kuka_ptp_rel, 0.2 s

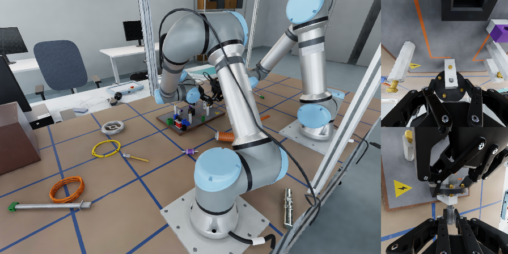R joints 96 -70 127 -178 -93 -86, 566 -195 68, 50 0 -87, 86 2 50, 18. L joints -108 -130 -98 -23 48 243, 569 -141 60, 3 -71 -70, 100 3 1, 70. Camera -235 641 579, 66 -52 -54, -63 -78 -1

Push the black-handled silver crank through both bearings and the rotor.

R: PTP_REL {A1 0.25, A2 0.10, A3 -0.15, A4 0.06, A5 -0.14, A6 0.22}
R: GRIP(0.0)
L: GRIP(30.5)
